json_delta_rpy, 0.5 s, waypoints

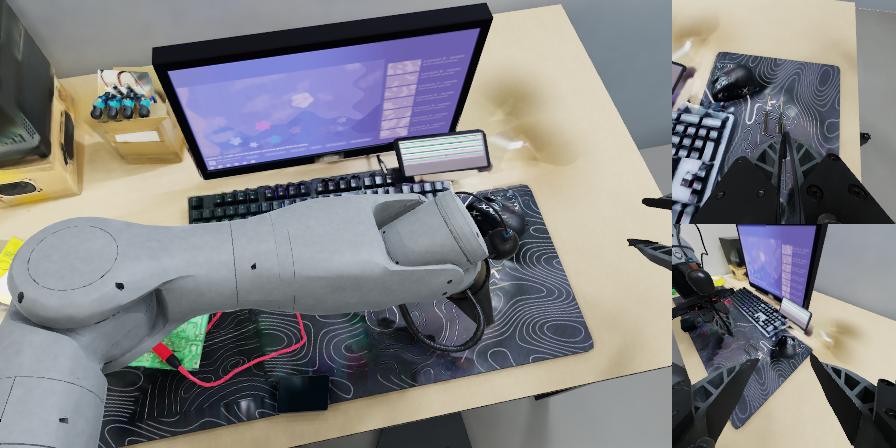R 307 -472 196, 58 58 -57, 71 -70 0, 69. L 299 -266 95, 6 -43 -90, -99 -17 2, 6. Camera 101 -23 806, 42 -8 -90, -19 -98 0

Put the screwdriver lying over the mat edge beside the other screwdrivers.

{"right": {"position": {"x": 0.1, "y": 0.1, "z": 0.1}, "rotation": {"roll": -0.1, "pitch": 0.0, "yaw": -0.1}}, "left": {"position": {"x": -18.6, "y": -58.3, "z": -70.1}, "rotation": {"roll": 1.1, "pitch": -1.1, "yaw": -10.0}, "grip": 0.00}}
